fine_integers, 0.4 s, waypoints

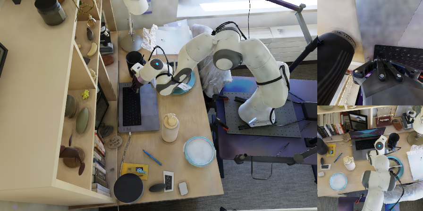R 760 -123 28, 49 -6 -87, -13 98 -14, 0. Camera 550 603 1231, 2 -45 -89, -100 -6 1
76041,-12265,2847,-2181,26284,-1451,10

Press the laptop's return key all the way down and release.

75529,-12201,7362,-2130,26278,-1243,0
